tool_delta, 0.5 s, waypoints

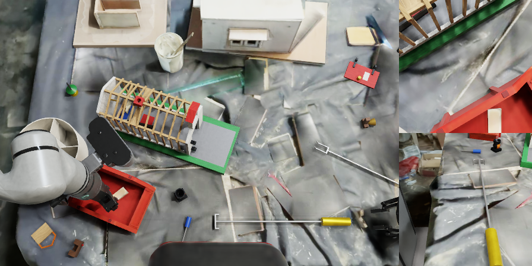R 382 805 78, -71 71 0, 0 0 100, 29. L -203 784 128, 5 100 3, 63 -1 -78, 28. Camera 853, -1 95 32, 100 1 0

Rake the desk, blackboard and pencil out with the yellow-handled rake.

R499500501500498500501 L502499465501500500501
